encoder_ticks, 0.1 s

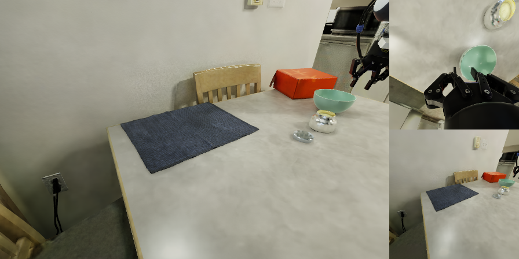R joints -17 34 -13 -102 22 136 -1, 592 -305 120, 10 11 -99, 70 70 15, 48. Camera 259 627 360, 76 -40 -51, -48 -88 -1
1849,2432,1898,886,2298,3590,2038,48

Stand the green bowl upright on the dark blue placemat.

1849,2435,1899,887,2297,3592,2038,48
